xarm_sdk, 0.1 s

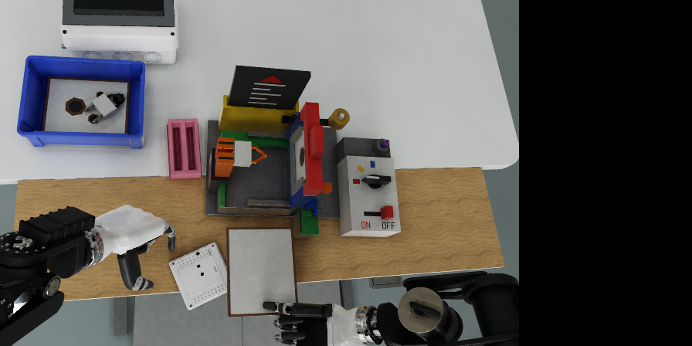R 154 74 56, 70 71 -2, -3 0 -100, 10, tips -109 120 150, -122 157 165, -106 114 121, -122 112 104, -143 110 95. L 224 234 44, -53 -55 -64, 83 -47 -29, 59, tips 47 100 186, 50 191 196, 52 125 145, 71 129 131, 93 133 126. Camera 153 203 774, 29 -17 -94, -4 -98 17
right.set_servo_cartesian([153.7, 74.3, 56.2, -91.4, 1.3, -44.7])
right.set_gripper_position(88)
right.move_thumb(-108.7, 120.1, 149.8)
right.move_index(-122.1, 157.1, 165.4)
right.move_middle(-106.3, 114.1, 121.0)
right.move_ring(-122.1, 112.1, 104.3)
right.move_little(-143.5, 110.1, 95.4)
left.set_servo_cartesian([223.7, 234.3, 43.8, -155.8, 45.1, 78.3])
left.set_gripper_position(525)
left.move_thumb(47.0, 99.6, 186.3)
left.move_index(49.6, 191.1, 196.0)
left.move_middle(52.3, 124.7, 144.6)
left.move_ring(70.6, 129.5, 131.2)
left.move_little(92.7, 133.2, 125.8)

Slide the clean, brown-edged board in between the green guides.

right.set_servo_cartesian([161.6, 78.2, 60.7, -91.1, 1.2, -45.3])
right.set_gripper_position(0)
right.move_thumb(-108.8, 120.0, 149.8)
right.move_ring(-122.0, 112.1, 104.2)
left.set_servo_cartesian([223.5, 234.6, 43.8, -155.9, 45.1, 78.3])
left.set_gripper_position(569)
left.move_thumb(47.0, 99.7, 186.3)
left.move_index(49.6, 191.0, 196.1)
